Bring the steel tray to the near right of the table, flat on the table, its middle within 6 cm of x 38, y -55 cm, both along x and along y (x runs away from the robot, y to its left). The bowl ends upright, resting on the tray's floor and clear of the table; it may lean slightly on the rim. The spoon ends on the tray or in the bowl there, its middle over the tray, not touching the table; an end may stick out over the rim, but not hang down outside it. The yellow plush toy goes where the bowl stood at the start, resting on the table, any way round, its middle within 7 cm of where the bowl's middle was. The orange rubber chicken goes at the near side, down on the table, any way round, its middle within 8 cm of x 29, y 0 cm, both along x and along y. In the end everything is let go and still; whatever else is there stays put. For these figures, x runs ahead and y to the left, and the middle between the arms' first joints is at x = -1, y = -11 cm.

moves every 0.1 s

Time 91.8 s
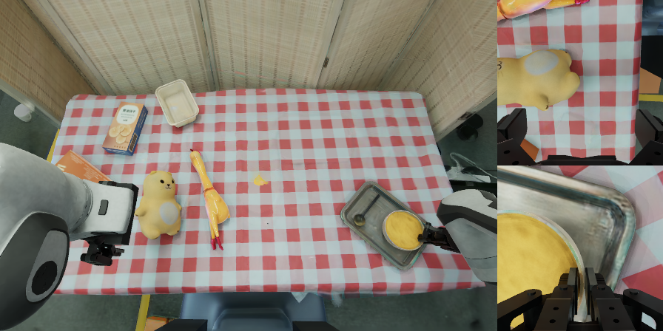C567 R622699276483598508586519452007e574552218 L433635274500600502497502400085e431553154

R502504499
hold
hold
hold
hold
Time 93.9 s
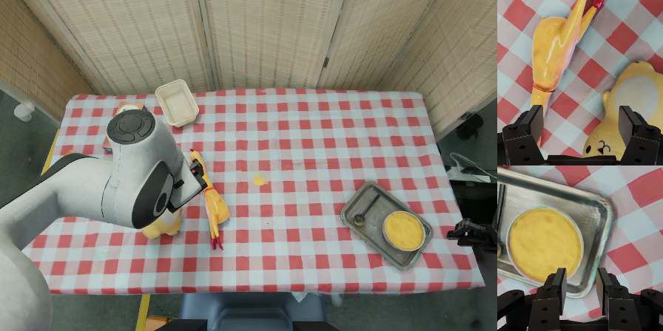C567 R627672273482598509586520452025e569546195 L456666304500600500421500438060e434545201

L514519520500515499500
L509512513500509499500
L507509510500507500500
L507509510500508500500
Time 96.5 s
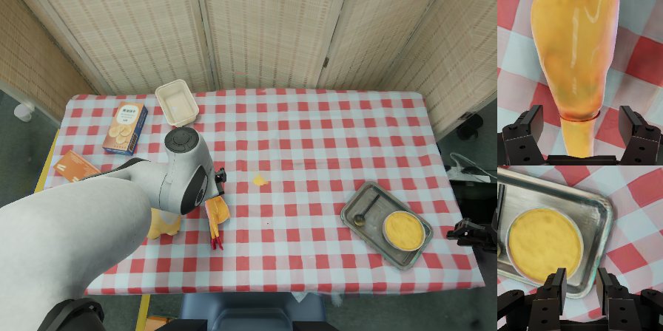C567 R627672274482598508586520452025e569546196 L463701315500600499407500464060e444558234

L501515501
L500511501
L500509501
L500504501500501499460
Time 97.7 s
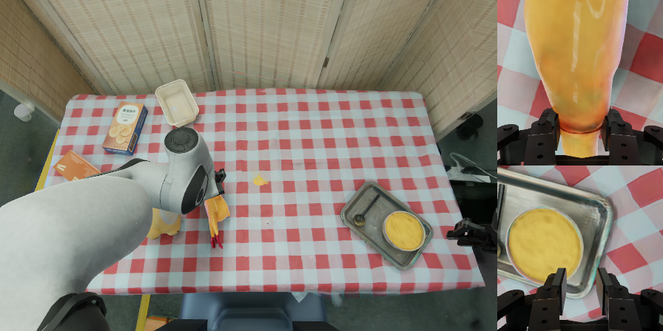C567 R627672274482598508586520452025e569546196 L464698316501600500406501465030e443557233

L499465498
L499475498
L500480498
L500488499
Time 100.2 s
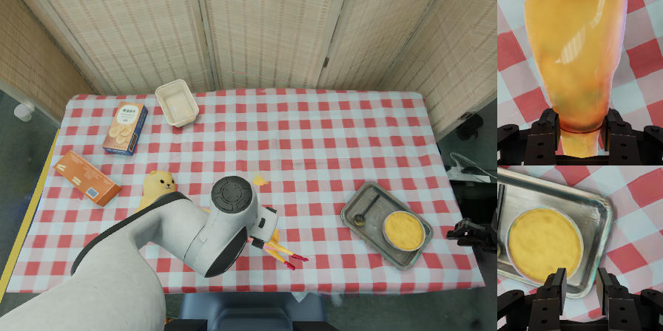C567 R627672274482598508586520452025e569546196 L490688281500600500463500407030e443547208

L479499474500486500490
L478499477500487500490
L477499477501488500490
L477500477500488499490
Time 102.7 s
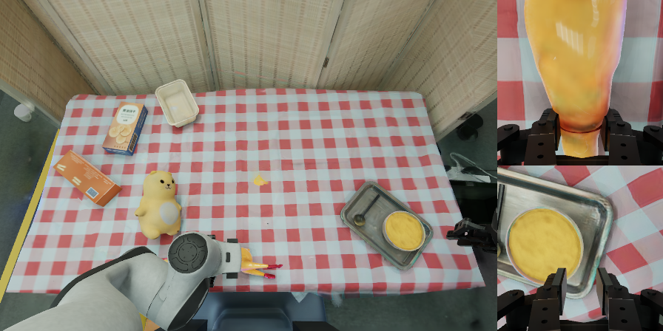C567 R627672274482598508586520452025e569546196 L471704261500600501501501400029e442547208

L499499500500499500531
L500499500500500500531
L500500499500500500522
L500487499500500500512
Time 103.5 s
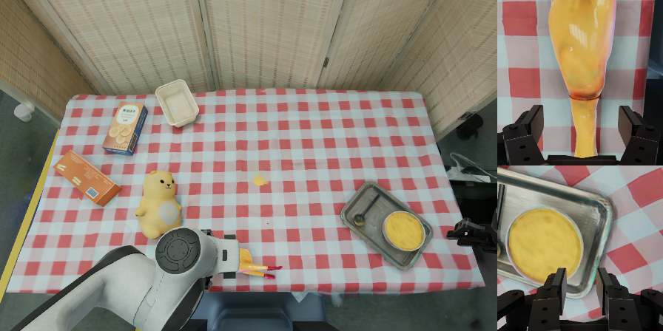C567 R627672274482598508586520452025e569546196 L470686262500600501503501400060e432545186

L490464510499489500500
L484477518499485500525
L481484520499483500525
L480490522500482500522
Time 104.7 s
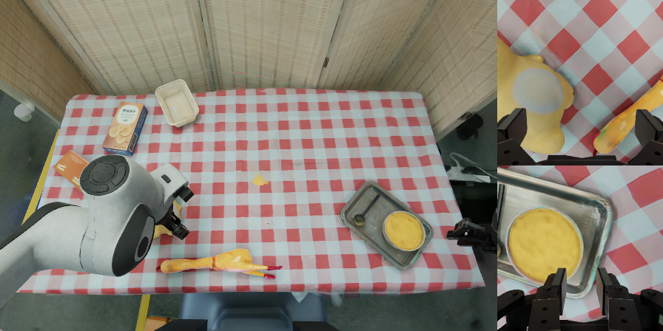C567 R627672274482598508586520452025e569546196 L445669287500600501575500434085e432545186

L481492523499481501500
L481493523499482500500
L480493523500482500500
L480492523500481500500
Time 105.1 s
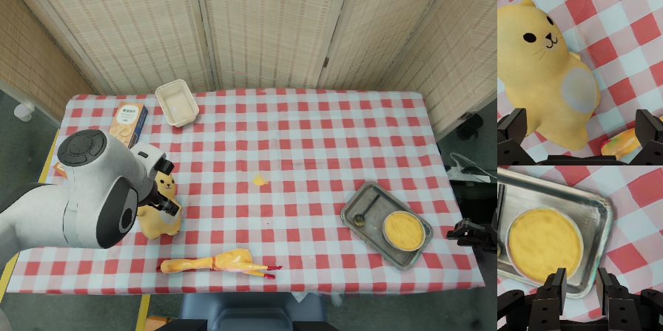C567 R627672274482598508586520452025e569546196 L436666296500600501591501457085e433545193

L484493520499483500500
L490495514499489500500
L491497511500491500500
L491497510500491500500
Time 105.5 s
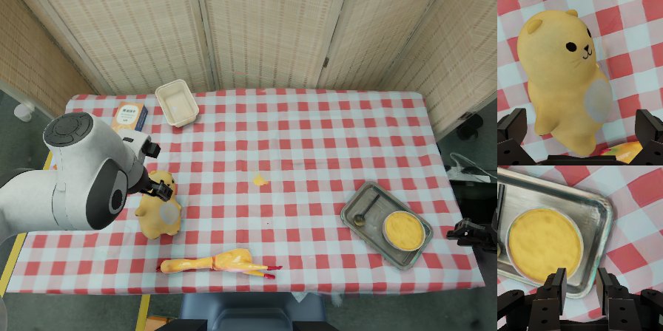C567 R627672274482598508586520452025e569546196 L431664302500600501597500474085e432545197

L490497511500492500500
L492498509500493500500
L497499505500496500500
L497498504500497500500
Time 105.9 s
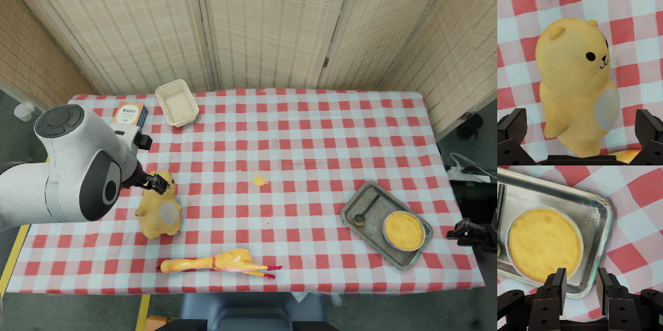C567 R627672274482598508586520452025e569546196 L429663305500600501598501482085e432545199

L496498505500496500500
L495498507500495500500
L495499506499495500500
L495499506499496500500
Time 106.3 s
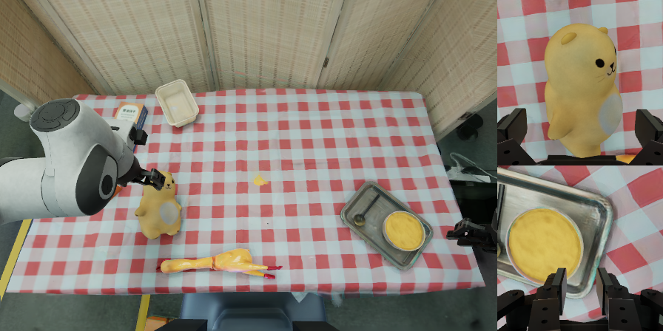C567 R627672274482598508586520452025e569546196 L427662307500600500599500489085e432545200

L497499504
L499500502
hold
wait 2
L502512501
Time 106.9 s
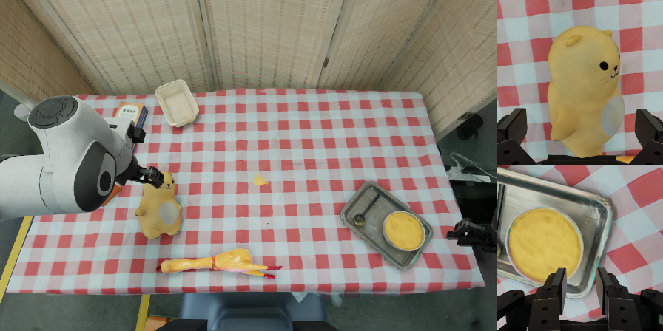C567 R627672274482598508586520452025e569546196 L426663307500600500600500490085e432545202

L502523502500499500500
L502532503
L502532503
L502529502501499500500
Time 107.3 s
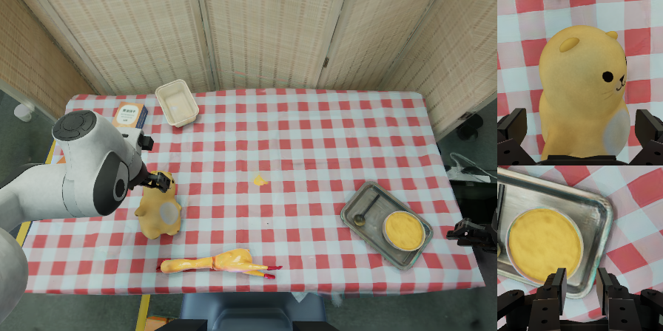C567 R627672274482598508586520452025e569546196 L427675308500600500600500491085e431547210

L501528502
L500523501
L500518501
L500514501
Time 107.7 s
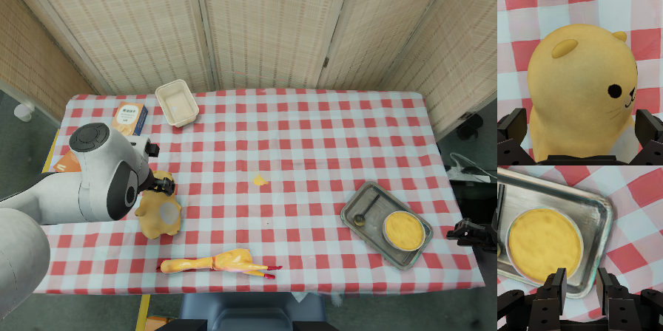C567 R627672274482598508586520452025e569546196 L427684308500600500600501492085e431549216

L500513501
L500511501
L500509500
L500505500
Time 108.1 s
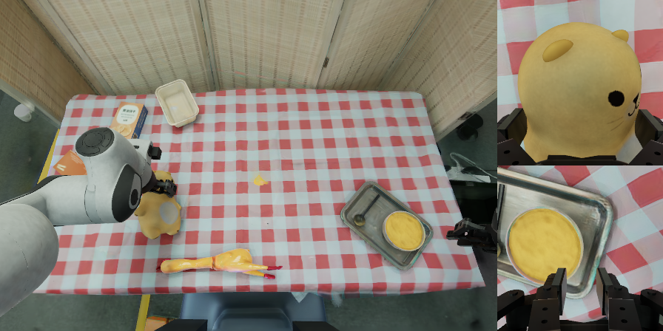C567 R627672274482598508586520452025e569546196 L427688308500600500600501492085e431550219

L500503500
L500501500500500500460
L500501500500500500460
L500501500500500500460
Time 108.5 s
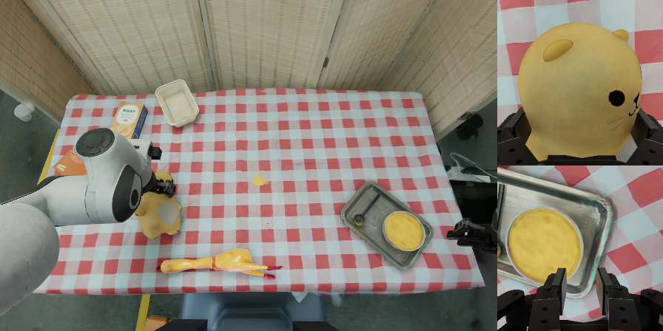C567 R627672274482598508586520452025e569546196 L427688308499600501600501492077e431550219

L500502499500500500460
L500502499500500500460
L500502499500500500460
L500493499
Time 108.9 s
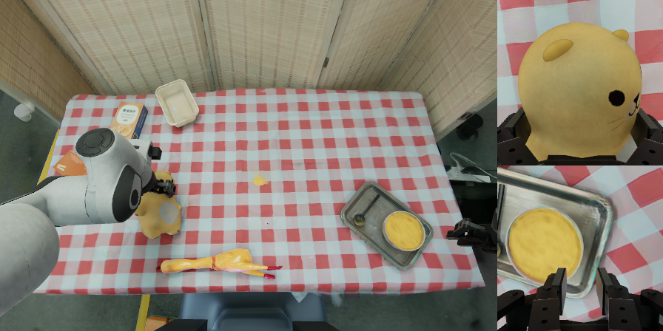C567 R627672274482598508586520452025e569546196 L427688308499600501600501492077e431549219

L500485499
L500478499
L500476500
L500481500
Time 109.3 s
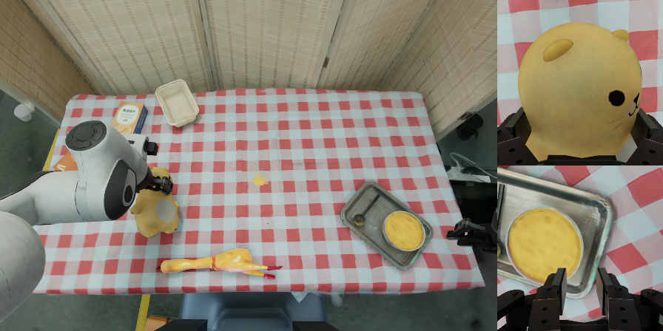C567 R627672274482598508586520452025e569546196 L427680308499600501600501492077e431548213

L500484500
L500491499
L500496499
hold
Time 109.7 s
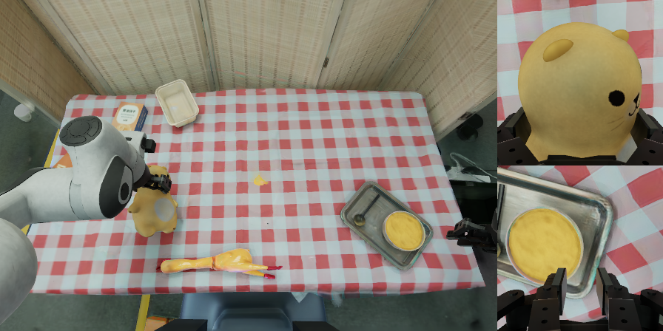C567 R627672274482598508586520452025e569546196 L427677308499600501600501492077e431547211

hold
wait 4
L512499499
L523499497
L533499495
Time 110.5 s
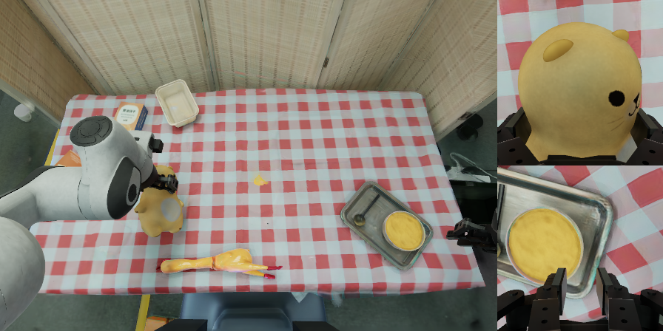C567 R627672274482598508586520452025e569546196 L433677308499600501600501491077e432547211

L533500494
L531500495
L532500495
L533500495
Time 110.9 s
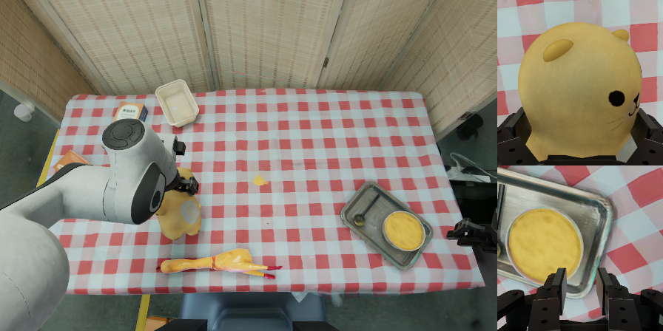C567 R627672274482598508586520452025e569546196 L447677306499600501600501491077e435547210

L533500495
L533500496
L532500496
L532500497
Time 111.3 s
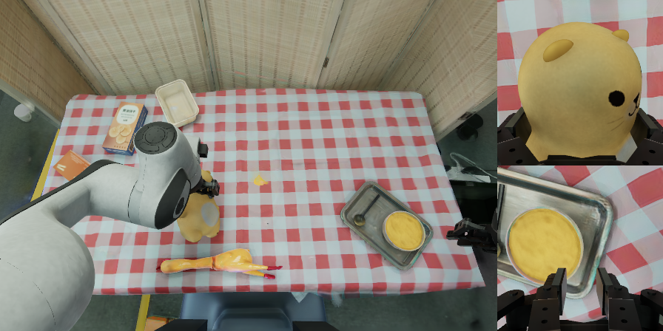C567 R627672274482598508586520452025e569546196 L461677304499600501600501491077e437547210

L532501496
L533500497
L532501496
L532500496
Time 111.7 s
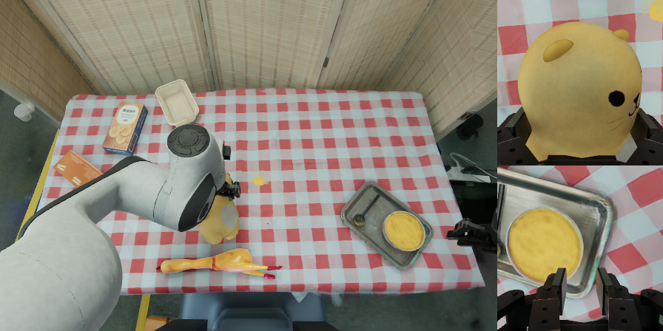C567 R627672274482598508586520452025e569546196 L475677303500600501600500491076e440548211

L532501496
L532500497
L533501497
L532500497
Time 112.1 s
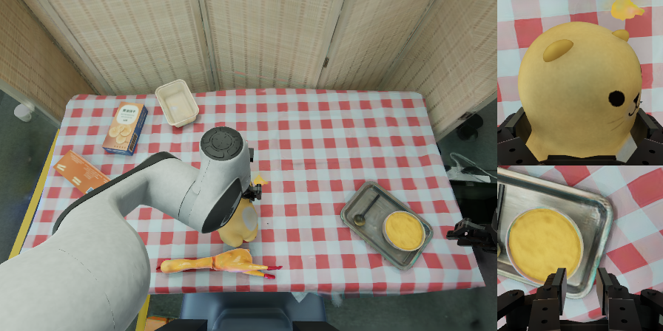C567 R627672274482598508586520452025e569546196 L489677301500600501600500491076e443549214

L532500496
L532500497
L532501497
L533501497
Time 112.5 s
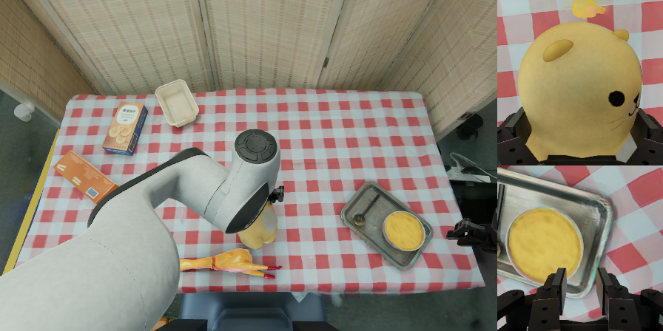C567 R627672274482598508586520452025e569546196 L502677300500600501600500491076e446550217

L533501496
L532500496
L532500497
L532500497
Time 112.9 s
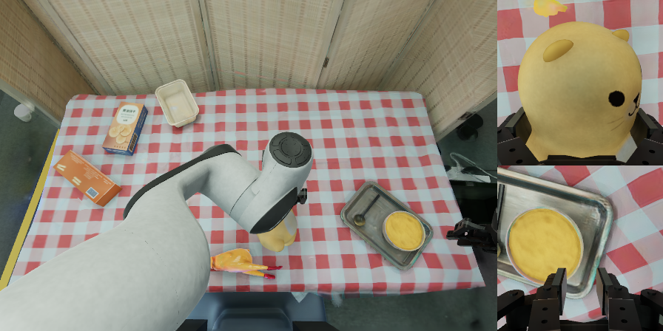C567 R627672274482598508586520452025e569546196 L516676298500600501600500491076e450553221

L533501497
L532504496
L528506497
L518506499
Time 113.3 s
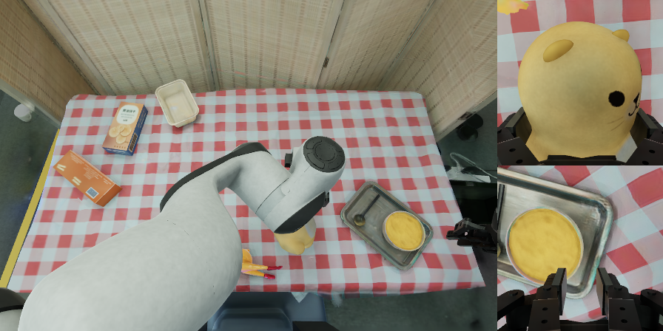C567 R627672274482598508586520452025e569546196 L529678297500600501600501491076e455556225

L511508500
L508511500
L510513499
L509511500
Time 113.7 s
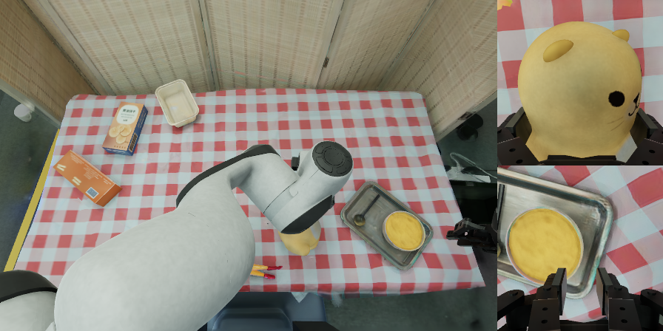C567 R627672274482598508586520452025e569546196 L532682296499600500600501491076e457558228

L504504501
L502504501
L501506500
L501509500
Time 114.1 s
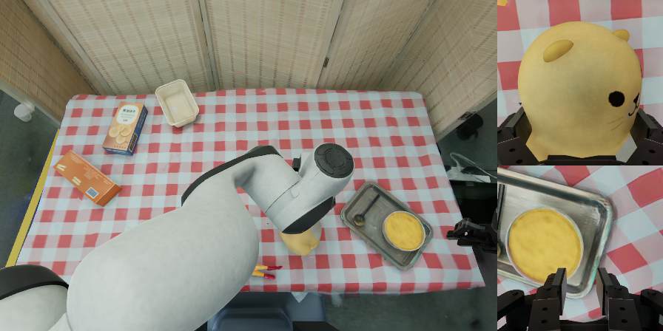C567 R627672274482598508586520452025e569546196 L533684296499600500600501492076e458559229

L501509501
L501507501
L501505500
L501502500
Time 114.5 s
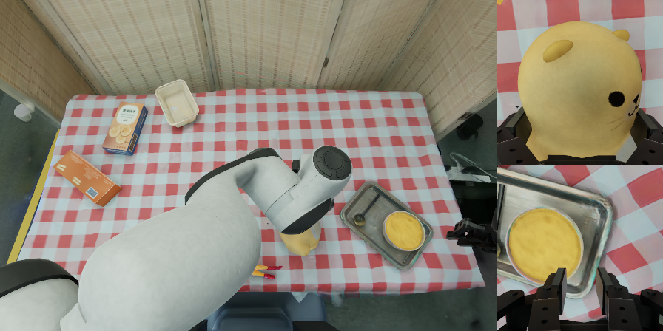C567 R627672274482598508586520452025e569546196 L533687297499600500600501492076e459560231

hold
hold
hold
L501501500500500500514
L501500500500500500509
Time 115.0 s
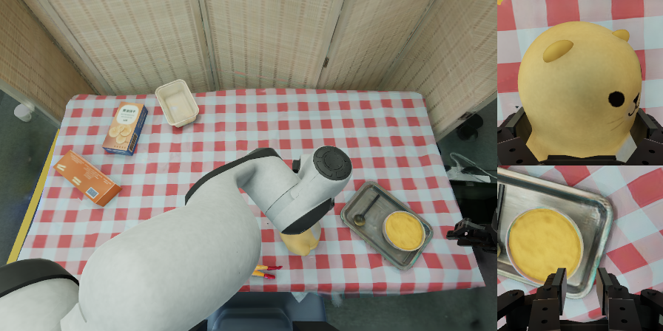C567 R627672274482598508586520452025e569546196 L533687297499600501600501492079e459560231

L501500500500500500509
L500500501
L499494500
L499487500
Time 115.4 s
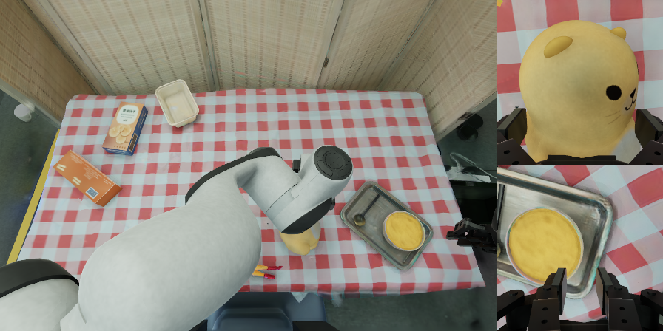C567 R627672274482598508586520452025e569546196 L533686297499600501600501492085e459560230

L500477499
L500472498
L500469498
L499467499
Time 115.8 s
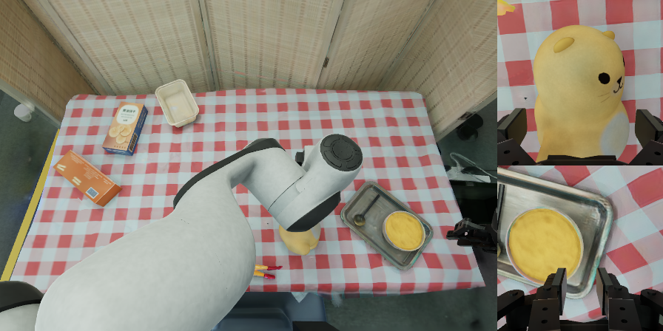C567 R627672274482598508586520452025e569546196 L533674297499600501600501492085e456556225

L499470499
L499474498
L500480498
L500482499
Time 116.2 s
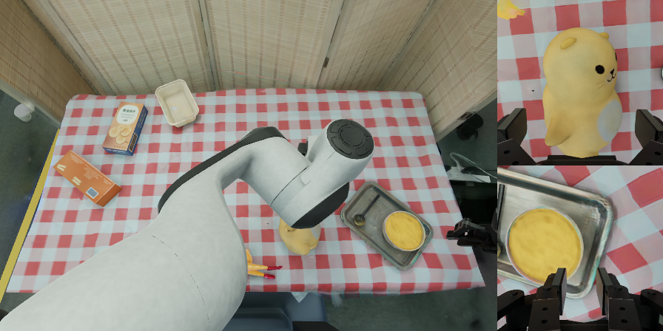C567 R627672274482598508586520452025e569546196 L533664297499600501600501492085e454554221

L500490499
L500497499
L500502498
hold
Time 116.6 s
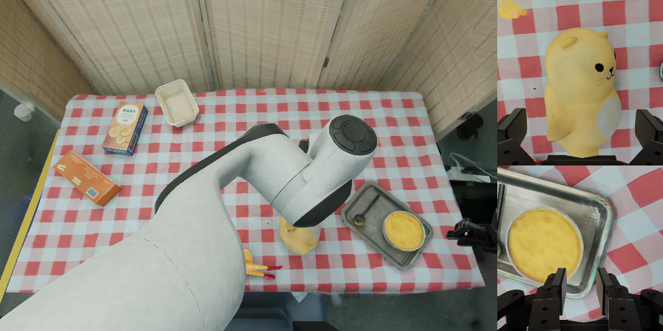C567 R627672274482598508586520452025e569546196 L533662297499600501600501492085e454553220

hold
hold
hold
hold
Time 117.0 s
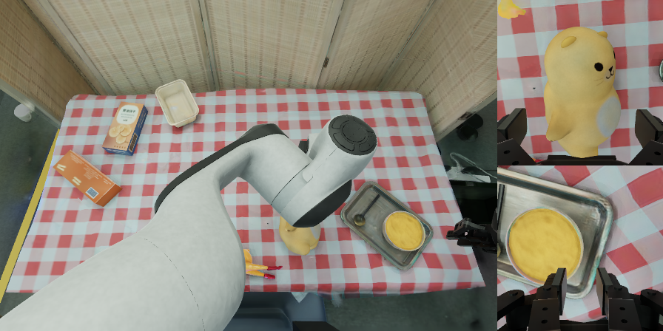C567 R627672274482598508586520452025e569546196 L533662297499600501600501492085e454553220

hold
hold
hold
hold
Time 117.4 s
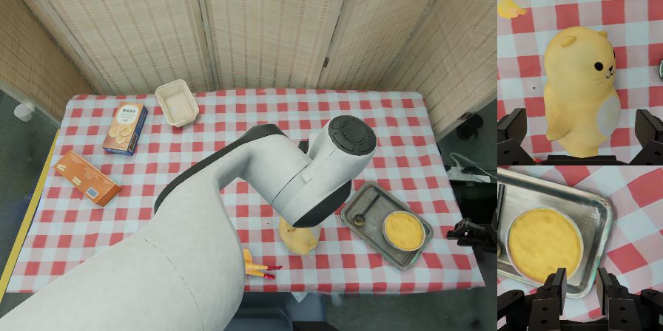C567 R627672274482598508586520452025e569546196 L533662297499600501600501492085e454553220

hold
hold
hold
hold
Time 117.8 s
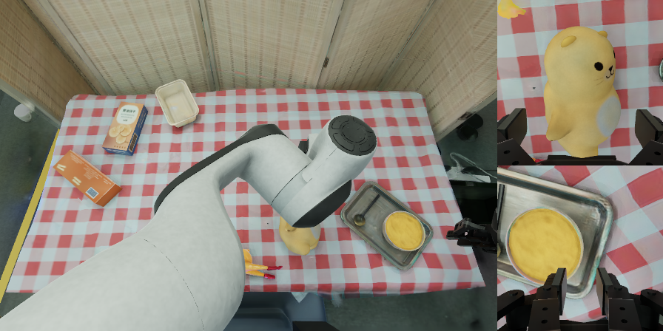C567 R627672274482598508586520452025e569546196 L533662297499600501600501492085e454553220

hold
hold
